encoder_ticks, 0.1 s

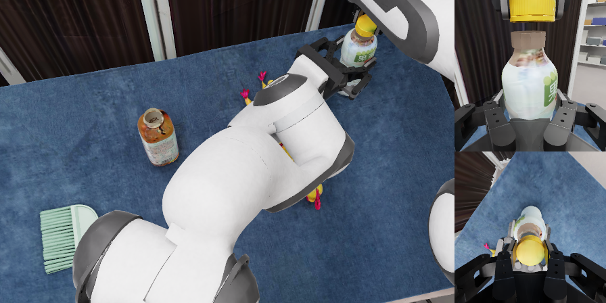R joints -18 29 13 -86 -7 114 -2, 689 -339 241, 0 0 -100, -73 -69 0, 36. L joints -36 61 -3 -66 -145 149 110, 692 -341 131, 55 -81 -18, -83 -56 1, 61. Camera 153 3 1038, 37 -6 -93, -15 -99 0
1846,2383,2195,1071,1971,3348,2027,36,1636,2747,2011,1298,403,3746,3296,61

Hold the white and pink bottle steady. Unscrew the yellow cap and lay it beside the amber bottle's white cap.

1845,2382,2196,1081,1972,3336,2019,0,1636,2748,2011,1299,403,3746,3296,21
